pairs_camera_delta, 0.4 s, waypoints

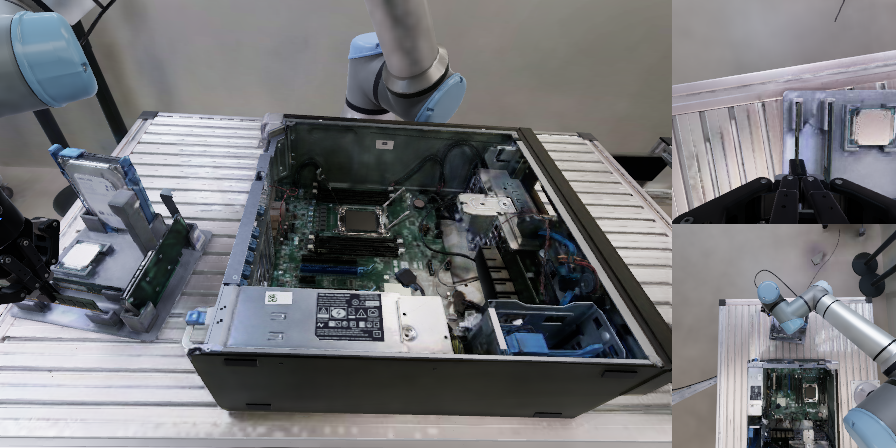R -379 90 452, -5 69 72, 16 -71 69, 2. Camera 476, 6 -69 -72

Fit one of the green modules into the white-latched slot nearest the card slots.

position x=+28 y=-84 z=-97 rotation rx=+0.4 ry=-4.2 rz=-4.6 grip=-2
